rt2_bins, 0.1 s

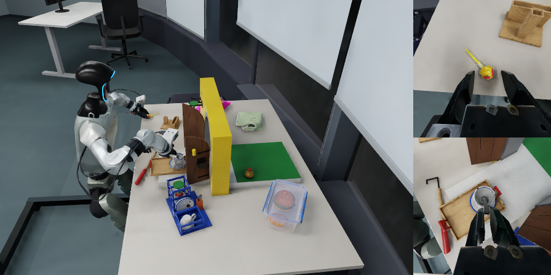R 304 -88 123, 31 55 -78, 86 -51 -1, 8. L 137 430 20, 74 6 -67, 8 -100 -1, 46. Camera 367 -1108 909, 6 82 -57, 100 -8 0

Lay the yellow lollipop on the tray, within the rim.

0 128 128 128 128 128 129 188 128 128 128 128 128 128 115
